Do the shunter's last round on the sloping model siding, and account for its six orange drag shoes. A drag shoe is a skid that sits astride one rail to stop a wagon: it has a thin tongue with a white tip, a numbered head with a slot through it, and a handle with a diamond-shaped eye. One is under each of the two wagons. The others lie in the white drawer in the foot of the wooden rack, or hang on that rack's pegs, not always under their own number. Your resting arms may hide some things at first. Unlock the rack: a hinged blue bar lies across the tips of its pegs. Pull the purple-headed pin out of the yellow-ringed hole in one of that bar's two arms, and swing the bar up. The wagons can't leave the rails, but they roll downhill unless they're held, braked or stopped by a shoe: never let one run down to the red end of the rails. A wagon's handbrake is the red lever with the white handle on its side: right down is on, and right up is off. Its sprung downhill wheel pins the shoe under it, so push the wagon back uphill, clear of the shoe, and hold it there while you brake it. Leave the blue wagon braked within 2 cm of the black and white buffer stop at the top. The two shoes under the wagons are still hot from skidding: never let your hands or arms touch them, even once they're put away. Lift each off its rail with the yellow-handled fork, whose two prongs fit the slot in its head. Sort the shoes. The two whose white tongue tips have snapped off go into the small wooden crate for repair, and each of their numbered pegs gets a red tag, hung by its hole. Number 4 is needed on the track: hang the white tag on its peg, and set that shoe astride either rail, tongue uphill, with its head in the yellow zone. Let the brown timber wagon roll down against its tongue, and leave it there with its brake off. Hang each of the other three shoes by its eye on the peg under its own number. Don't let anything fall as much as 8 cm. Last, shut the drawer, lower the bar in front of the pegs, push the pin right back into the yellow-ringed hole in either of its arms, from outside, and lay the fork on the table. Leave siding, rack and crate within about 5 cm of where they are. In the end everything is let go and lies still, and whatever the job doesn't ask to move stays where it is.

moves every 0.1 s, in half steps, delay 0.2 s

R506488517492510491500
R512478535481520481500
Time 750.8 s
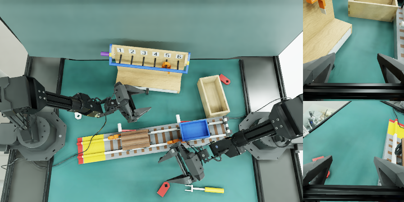C571 R514732258417544465454480586070 L507735330588537529535491407069

R513462548475528478493
R515458554474530476493
R514462557472532477492
R515464554473532479500
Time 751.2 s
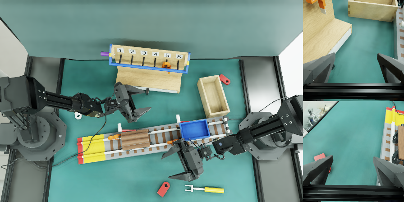C571 R516729264419551470463496593064 L507735330588537529535491407069

R516468552473532479494
R516470552475532478500
R516470552474532481495
R512470549474532481500
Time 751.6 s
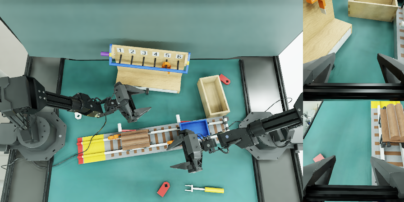C571 R520726274423559477482515597056 L507735330588537529535491407069

R509470549475534483495
R506468548476534484500
R503468547476534484495
R505470546475534483500
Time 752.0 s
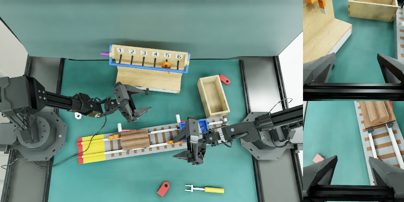C571 R524724284428568484508532595050 L507735330588537529535491407069

R504470545473534484495
R503472543473534484500
R503474543476536484495
R504476545476536484500
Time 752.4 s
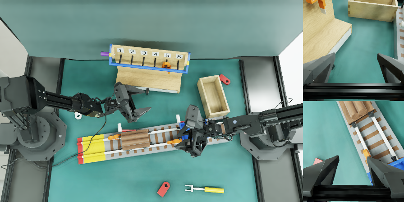C571 R526723292435575487532543585044 L507735330588537529535491407069

R504476545479534485500
R504478545478534483500
R505478542478536483500
R504480540479536482500
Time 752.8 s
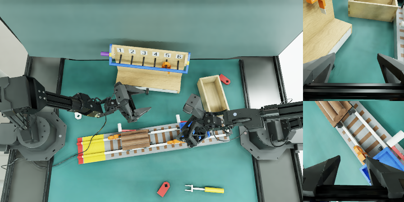C571 R529723298442581489552547572042 L507735330588537529535491407069

R504482540481536484500
R505486542481536481500
R505492542481534481500
R505492542480534479500
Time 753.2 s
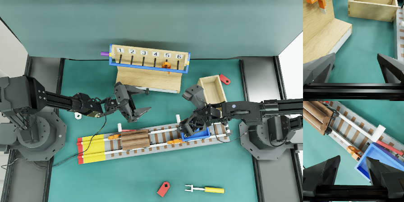C571 R533722306452587491574546549042 L507735330588537529535491407069

R504494540480536479500
R504494540482536478500
R502498537483534480500
R501504535486532481500
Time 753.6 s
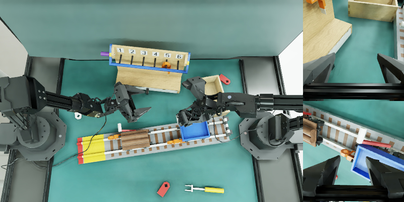C571 R535723311461592490587540529042 L507735330588537529535491407069

R494510525491520489500
R488512515495510496500
R486510508
R484508508
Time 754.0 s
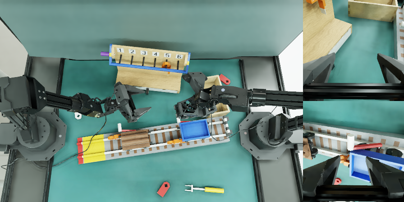C571 R537727315469594488593533515042 L507735330588537529535491407069

R485508507
R487510506
R489510505
R492510505
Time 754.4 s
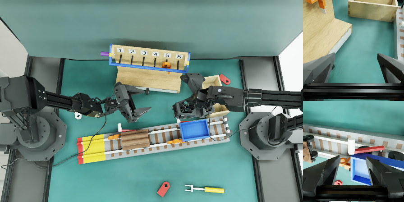C571 R535729315468594488593533514042 L507735330588537529535491407069

R495506503
R498502504
hold
R498498504
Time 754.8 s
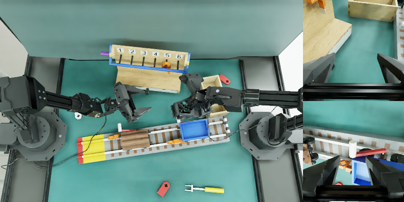C571 R534730315468594488593534514042 L507735330588537529535491407069

R498498504
R498498504
hold
hold
hold
hold
hold
hold
R498496501
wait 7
R496510500
R493522500
R489530502
R491536501501500497500
R493536500
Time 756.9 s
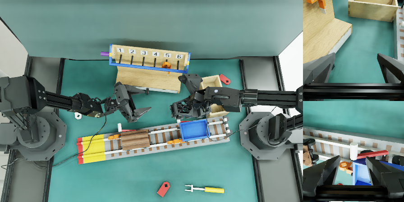C571 R533733316467594489593534513042 L507735330588537529535491407069

R494538499
R496526498
R502518496
R504510495501498497460
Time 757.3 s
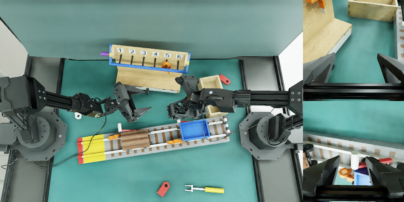C571 R531737317468594489593534512042 L507735330588537529535491407069

R506508494501498497460
R506508494501498497473
R504506495500500500489
R503504493500500500489
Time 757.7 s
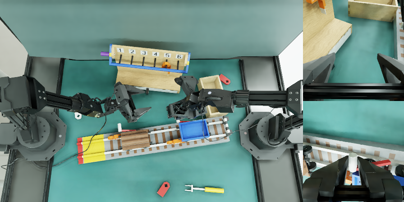C571 R531738317468594489594533513013 L507735330588537529535491407069

R503504493500500500489
R524502497
R545500500
R560500502
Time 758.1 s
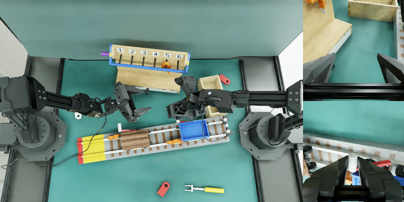C571 R532738317468594490593534513013 L507735330588537529535491407069

R563500503
R557504500499498494490
R550506502500500488490
R529514498500500474490
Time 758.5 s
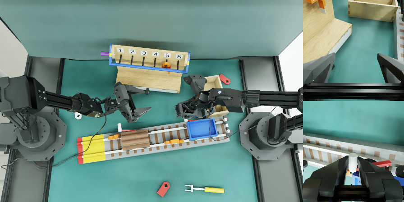C571 R542738318469595490594532513012 L507735330588537529535491407069

R514524496502498461490
R501526494503498456490
R496528493505500455490
R496528493506500454490
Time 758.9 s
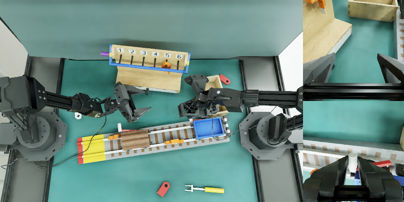C571 R544741319489599492598512514012 L507735330588537529535491407069

R499528494506500454490
R501526494504500457490
R501522494505500462490
R503518493503500467490
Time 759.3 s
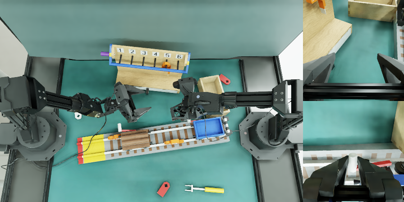C571 R544745319512599496598488514012 L507735330588537529535491407069

R503516493503500470490
R504516495504500472490
R504514495504500472490
R504512495502500477490
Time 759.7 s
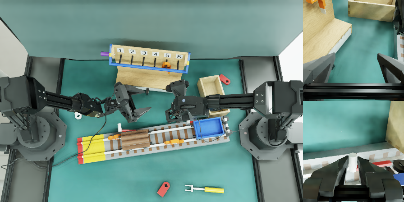C571 R544748319530595498595470513013 L507735330588537529535491407069

R501506494502500487490
R501506494
R501506494
R501506494
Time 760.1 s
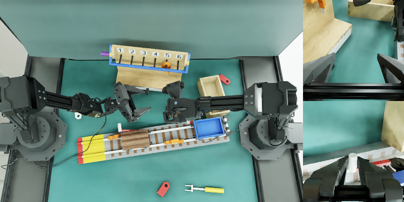C571 R545748319538592499592462513012 L507735330588537529535491407069

R501506494
R501506494
R501506494
R501506494
R501506494
R501506494
R501506494501500497525 L493498493484498505500
R501506494501500497525 L488496484471494511500
R497494495501500497519 L483486480464492513494
R493480500 L484478477462490512494
R490474499 L485476476462488512492
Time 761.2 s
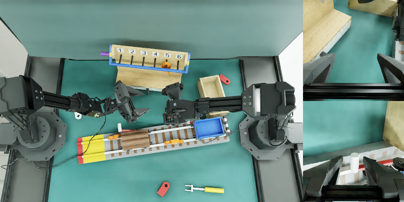C571 R544749318540592499591461513036 L504737327584549525540477411067

R488470500 L490474476464488513495
R479450501501502502500 L490472476464488513493
R472428504499504503500 L489472479465486515495
R478440502 L496474486479492508500
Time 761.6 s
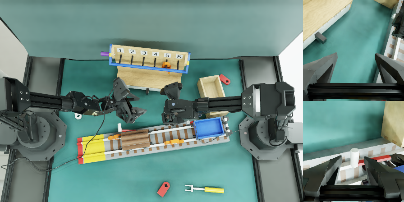C571 R543745317540591499591460513036 L501736324577561520550463422060

R485434514495514508506 L498476485479490508495
R491422527492524510506 L495476480474488511495
R492432529494522509500 L498476485481490507500
R495428538494528509506 L496474486483490511495
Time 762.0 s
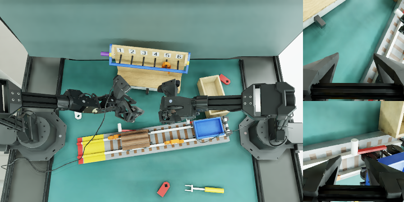C571 R540737317540592494592461510041 L498735322569571514560455433055

R495418538490532511505 L494474483482488516500
R497430530492526510500 L497476488486492511500
R497428537492528510500 L496476486487490513500
R498418539490532511500 L494474483482486516500
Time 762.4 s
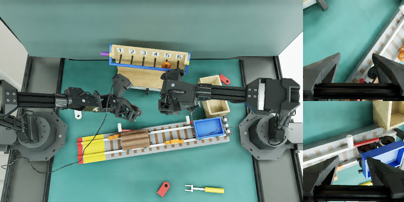C571 R540728322535592482593464497046 L496735319561579510569454444052

R497430530493526511500 L496476486486490511500
R500426538493528511500 L498474485487488513493
R500418538490532511500 L493476485483482518493
R500430531494524509500 L497478488487488513495
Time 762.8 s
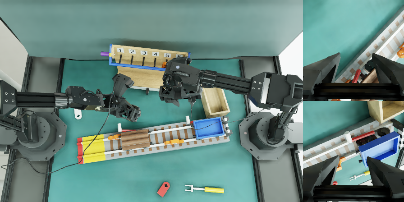C571 R539718326528591470592466483046 L494734317549587506580457458048

R505454523497514507500 L496480486487488517495
R503472512501506506500 L492480484485484521495
R501476506501504506500 L487484480483480529495
R503478508503504505500 L486486478484478531500
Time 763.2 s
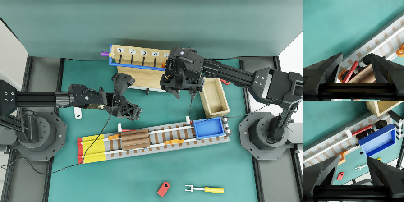C571 R539714328525591466591466477046 L492732315540592503588463469043

R503476505503502505500 L486484478487478532500
R503482505 L486486478488478533500
R503490505 L487484480491478534500
R501496506 L487484482492478536500
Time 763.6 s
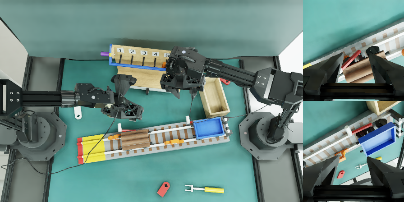C571 R540711328523591466592468477046 L488732311517598497598482488041

L486484481494478536500
L486486481495478538500
L486486481498478539500
L484486482500478538500
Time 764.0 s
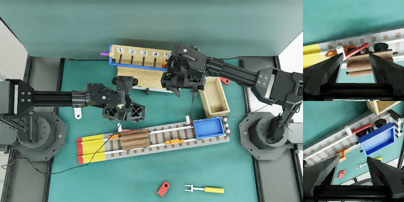C571 R540711329522592467592469476046 L484732309498600495600502502041

L485490483502482534500
L483494484504484533500
L486504490504490521500
L491510496502496511500
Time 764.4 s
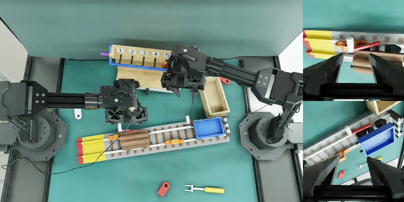C571 R540711329522592467592469476046 L480732306477597493596524515041

L494512499
L493512500
L490514499
L490514499
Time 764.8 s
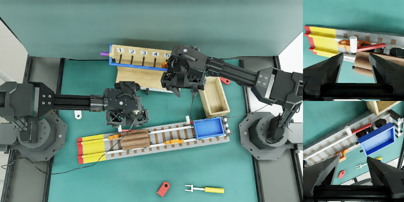C571 R540711329522592467592469476046 L479735305473596494595527516041

L490514499500498504500
L490510499
L492506498
L494500499
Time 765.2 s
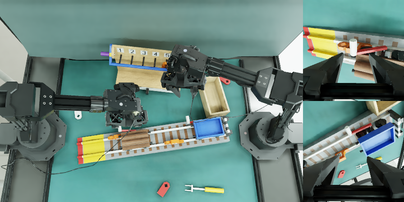C571 R540711329522592467592469476046 L479737305473596494595528517041

L494500499
L494498499
L494498499
L494498499
L496498500
hold
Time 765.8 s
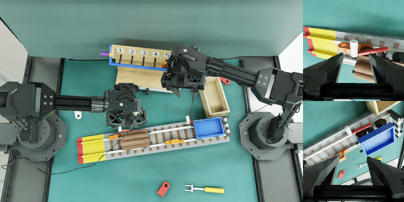C571 R540711329522592467592469476046 L478737305472596493594529517041

hold
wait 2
L496514500
L490526499
L487536501
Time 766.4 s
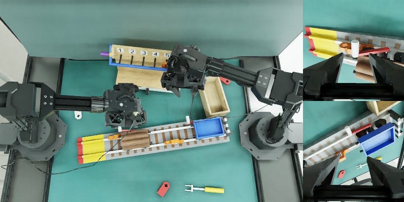C571 R540711329522592467592469476046 L477738305471596493594530517041

L487540501502500499500
L491528501
L497514499
L500506500500500500460
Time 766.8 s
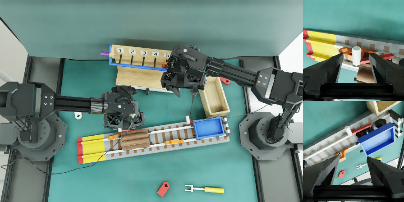C571 R540711329522592467592469476046 L475743305472596494594529518041

L500504500500500500460
L500504500500500500473
L500504500500500500488
L498502501501500502488
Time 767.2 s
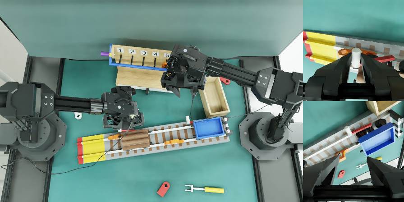C571 R540711329522592467592469476046 L475744305472596494594528518013

L498502501501500502488
L521502503
L542502507
L555500508501500497490
L555500508500500496490
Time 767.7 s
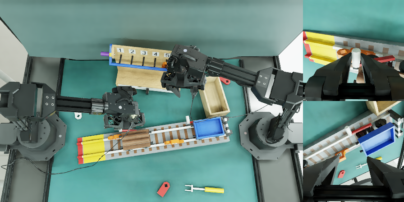C571 R540711329522592467592469476046 L478744306472596495594528518013

L534508505502500480490
L514518503503500467490
L502522499506500456490
L497520499506500454490
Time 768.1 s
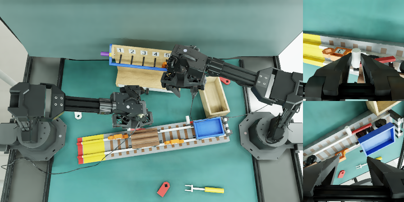C571 R540711329522592467592469476046 L485746307481598496597519518013

L497520499505500452490
L497520499505500452490
L502518499506500456490
L502514499505500462490
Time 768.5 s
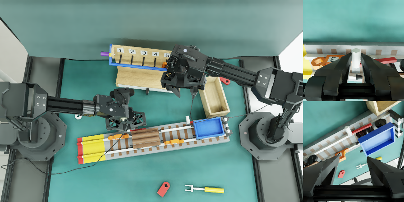C571 R540711329522592467592469476046 L485750307509600499598491518012

L503512501503500467490
L504508500504500469490
L504508500504500469490
L504510500503500470490
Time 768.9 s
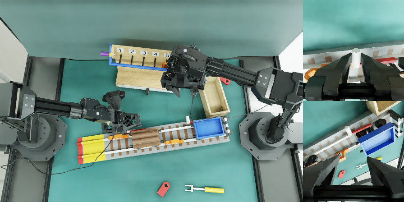C571 R540711329522592467592469476046 L486752307529596502594471518012

L502506499502500477490
L500506500502500487490
L500504500
L500504500
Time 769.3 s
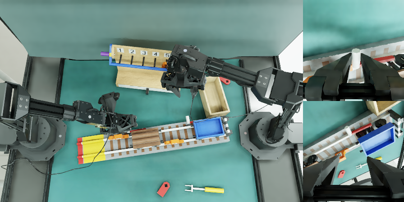C571 R540711329522592467592469476046 L487752307543590504589457517012

hold
L500504500
L500504500
L500504500
L500504500
L500504500
L500504500500500500525
L500504500500500500525
L502504499500502500519
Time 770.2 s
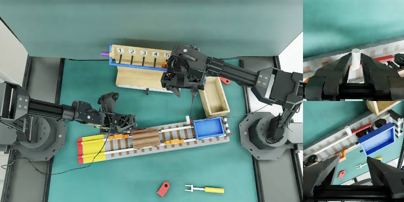C571 R540711329522592467592469476046 L486752307543590504589457517016

hold
hold
hold
hold
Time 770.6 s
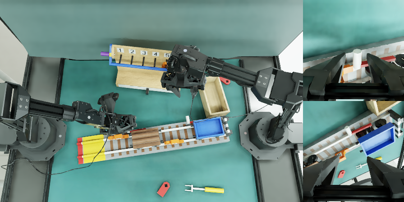C571 R540711329522592467592469476046 L486753307543590504589457517034

L497490499
L493480500
L490472499
L488468500
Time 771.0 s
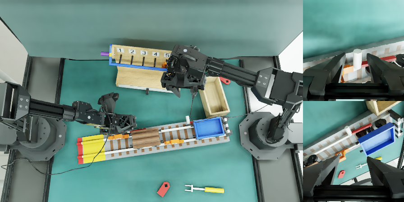C571 R540711329522592467592469476046 L486753307542591504589458517034

L479446501502502499500
L469426503
L470418523510516496500
L473426540514528496500
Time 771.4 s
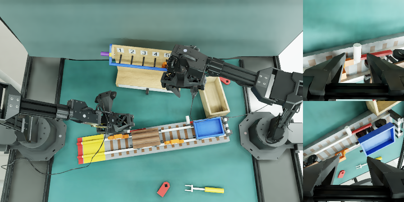C571 R540711329522592467592469476046 L483745306542591504589458515034

L474434556517532497500
L477436561518532496500
L481436561519534493500
L484434562519534493500
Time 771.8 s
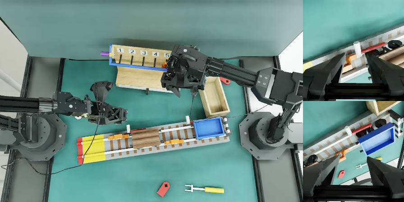C571 R540711329522592467592469476046 L478734313543590504590457491034

L487434562518532491500
L487434562517534494500
L487436562519534493500
L485436563518534491500
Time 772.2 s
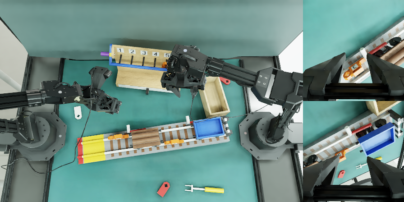C571 R540711329522592467592469476046 L474724323546589503582459460034

L486438561518534491500
L485440563518532491500
L485442563518532491500
L485442563518534491500
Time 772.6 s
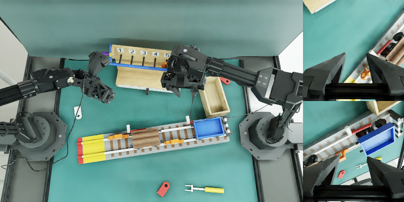C571 R540711329522592467592469476046 L470717332549587501568463437034

L484444562521534492500
L484448562519534493500
L484452562519534493500
L485454563517534494500
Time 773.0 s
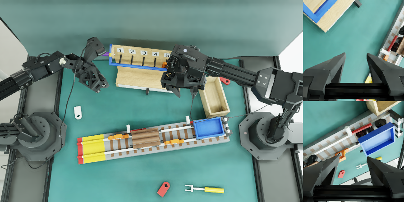C571 R540711329522592467592469476046 L466710340551586500552469420034

L485456563517534494500
L485458563517534494500
L482460563519534493500
L482462563519536493500
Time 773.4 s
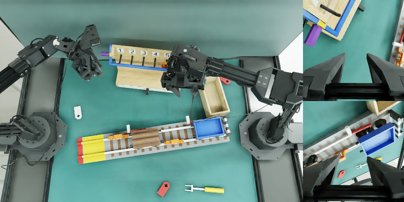C571 R540711329522592467592469476046 L462704351553585497527479406034

L482464563519536493500
L483464560517534494500
L491470543512520493500
L495478538510520494500
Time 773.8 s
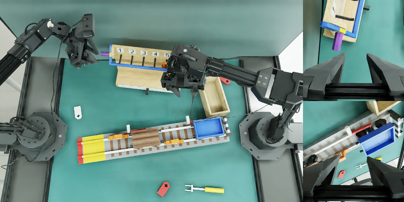C571 R540711329522592467592469476046 L458700359553584494506489401034

L497482537513522494500
L497482533510516494500
L504492521504506495500
L512500511
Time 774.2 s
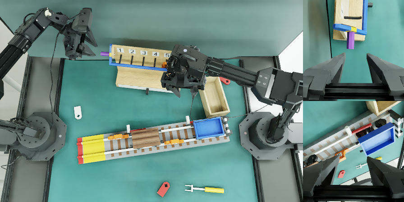C571 R540711329522592467592469476046 L456700364554584492493495400034

L516502507
L518502503
L519502500
L516506499
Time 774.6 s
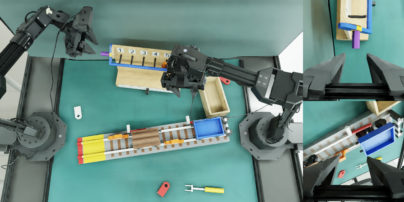C571 R540711329522592467592469476046 L457701366554584493493496400034

L515508498500502496500
L512506497
L508500497
L506498499
